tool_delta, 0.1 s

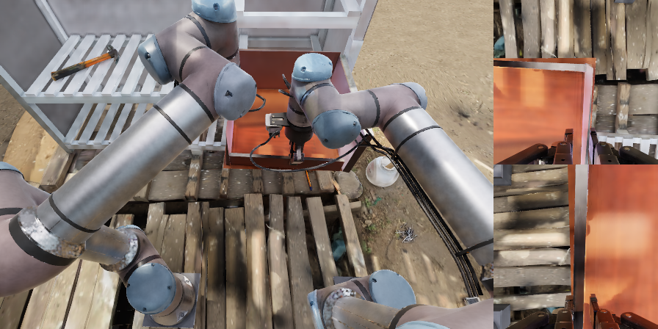R 123 617 449, 0 100 0, 3 0 100, 19. L -58 506 530, 2 99 15, -100 1 2, 20. Camera 1076, -2 82 57, 100 3 0

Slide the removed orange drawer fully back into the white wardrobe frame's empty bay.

R499498500500500500481 L500500500500500500480
